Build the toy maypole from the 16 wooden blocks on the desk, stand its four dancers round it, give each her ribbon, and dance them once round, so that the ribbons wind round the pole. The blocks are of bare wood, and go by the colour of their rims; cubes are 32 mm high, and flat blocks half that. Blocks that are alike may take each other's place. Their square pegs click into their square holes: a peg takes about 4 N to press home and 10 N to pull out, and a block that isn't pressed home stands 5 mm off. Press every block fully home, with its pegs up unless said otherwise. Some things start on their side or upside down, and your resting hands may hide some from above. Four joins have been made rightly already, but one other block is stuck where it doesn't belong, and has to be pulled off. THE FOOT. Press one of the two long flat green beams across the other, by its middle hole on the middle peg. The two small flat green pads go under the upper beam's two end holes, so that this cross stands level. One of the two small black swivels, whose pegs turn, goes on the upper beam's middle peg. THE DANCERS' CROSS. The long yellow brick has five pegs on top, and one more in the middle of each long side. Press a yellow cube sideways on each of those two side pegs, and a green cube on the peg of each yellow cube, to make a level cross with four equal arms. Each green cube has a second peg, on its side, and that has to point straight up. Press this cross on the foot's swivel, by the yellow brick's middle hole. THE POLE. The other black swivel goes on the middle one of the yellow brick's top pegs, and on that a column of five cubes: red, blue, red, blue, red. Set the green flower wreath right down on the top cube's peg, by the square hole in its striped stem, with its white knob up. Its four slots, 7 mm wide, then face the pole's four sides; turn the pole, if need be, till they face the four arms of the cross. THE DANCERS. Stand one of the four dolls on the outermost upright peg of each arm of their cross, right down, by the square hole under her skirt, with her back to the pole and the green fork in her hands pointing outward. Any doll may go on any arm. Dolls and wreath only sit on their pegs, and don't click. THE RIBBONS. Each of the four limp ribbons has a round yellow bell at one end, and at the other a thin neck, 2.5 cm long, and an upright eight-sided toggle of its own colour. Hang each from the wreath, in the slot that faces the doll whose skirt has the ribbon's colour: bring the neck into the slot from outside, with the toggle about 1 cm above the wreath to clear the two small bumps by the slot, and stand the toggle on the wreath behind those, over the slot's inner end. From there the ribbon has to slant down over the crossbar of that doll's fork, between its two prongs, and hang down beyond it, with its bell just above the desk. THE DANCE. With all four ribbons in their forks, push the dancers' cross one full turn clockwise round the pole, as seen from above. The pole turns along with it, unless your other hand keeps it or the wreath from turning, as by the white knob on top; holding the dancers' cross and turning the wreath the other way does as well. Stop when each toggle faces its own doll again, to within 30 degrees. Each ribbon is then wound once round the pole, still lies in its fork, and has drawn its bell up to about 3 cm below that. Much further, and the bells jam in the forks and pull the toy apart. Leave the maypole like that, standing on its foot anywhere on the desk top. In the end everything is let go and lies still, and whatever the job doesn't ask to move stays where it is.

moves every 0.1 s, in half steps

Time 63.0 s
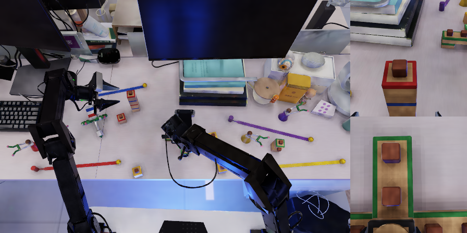C565 R499729337502587549600498499031 L436706368593534514515501401055

R496502500
R497502498
hold
hold
